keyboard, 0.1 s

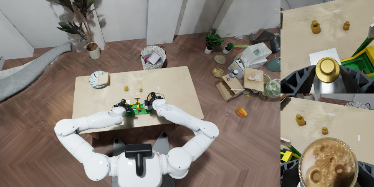R 89 1086 480, -20 77 61, 95 0 32, 71. L -121 1132 453, 12 76 63, 98 0 -19, 37. Camera 1289, 0 90 44, 100 0 0

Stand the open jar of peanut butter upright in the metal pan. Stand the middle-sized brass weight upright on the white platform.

R> f3 s1 x40 L> x37
